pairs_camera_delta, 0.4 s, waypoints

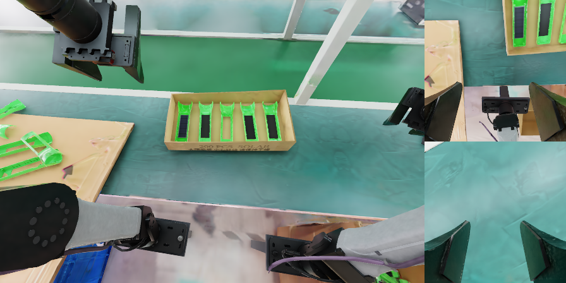R 571 -49 525, 34 -7 94, 86 43 -28, 64. L -189 -136 346, 7 3 100, 99 9 -7, 87. Camera 549, -2 -47 -88

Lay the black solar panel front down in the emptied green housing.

R: position x=+73 y=-10 z=-5 rotation rx=+4.7 ry=+4.8 rz=-0.5 grip=+1 | L: position x=+0 y=+0 z=+0
